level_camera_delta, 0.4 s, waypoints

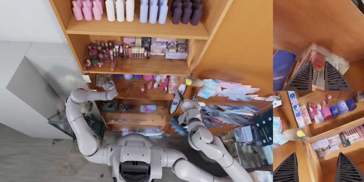R 307 779 474, 7 36 93, -93 -32 19, 119. L -265 1225 841, -29 66 70, -85 15 -50, 36. Camera 1270, 2 85 52, 100 -2 0

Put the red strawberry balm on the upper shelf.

R500500500500500500499 L502485496500500500496
